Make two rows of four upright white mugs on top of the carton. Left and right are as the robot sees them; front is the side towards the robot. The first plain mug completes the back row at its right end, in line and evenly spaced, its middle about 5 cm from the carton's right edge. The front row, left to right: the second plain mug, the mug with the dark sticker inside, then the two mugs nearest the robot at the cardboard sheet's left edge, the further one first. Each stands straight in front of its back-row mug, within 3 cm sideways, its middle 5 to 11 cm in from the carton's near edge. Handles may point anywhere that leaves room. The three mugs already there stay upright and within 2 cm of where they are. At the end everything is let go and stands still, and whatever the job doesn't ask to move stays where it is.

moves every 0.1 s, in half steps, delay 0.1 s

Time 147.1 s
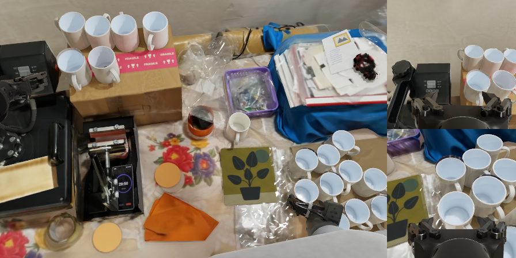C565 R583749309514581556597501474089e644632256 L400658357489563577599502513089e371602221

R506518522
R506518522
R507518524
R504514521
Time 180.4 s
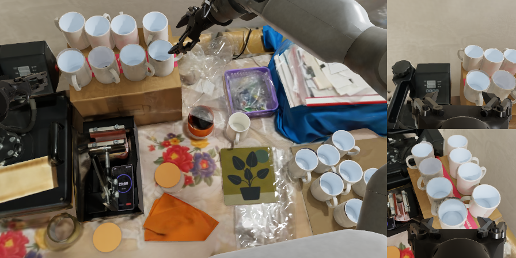C565 R481671398439576521525494597089e578594313 L400658357489563577599502513089e371602221

hold
hold
hold
hold
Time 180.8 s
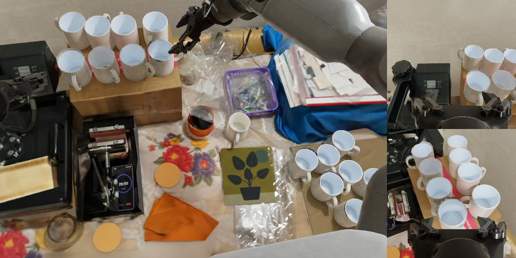C565 R481671398439576521525494597089e578594313 L400658357489563577599502513089e371602221

hold
hold
hold
hold
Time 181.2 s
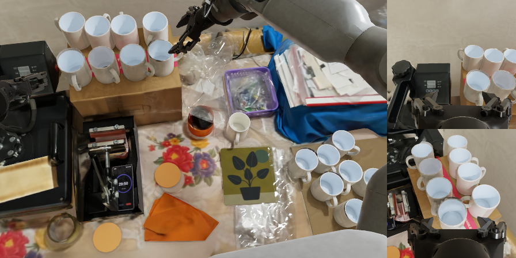C565 R481671398439576521525494597089e578594313 L400658357489563577599502513089e371602221

done
